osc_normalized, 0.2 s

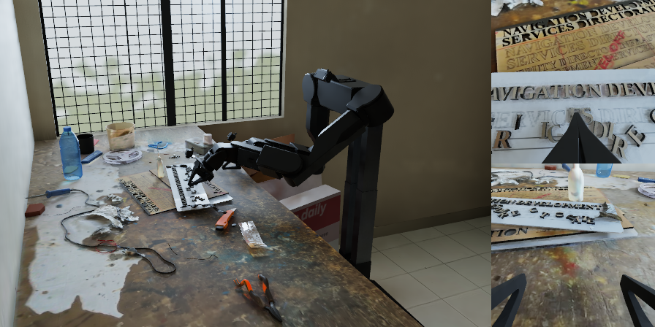R 441 -244 43, 93 -1 -37, -1 -100 1, 99. L 626 -54 48, 69 -12 -71, -15 -99 2, 0. Camera 1046 1679 777, -33 -88 -34, -94 35 0

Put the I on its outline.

[0.000, 0.000, 0.000, 0.000, 0.000, 0.000, -0.99, -0.015, 0.017, 0.031, 0.000, -0.004, -0.006, 1.00]
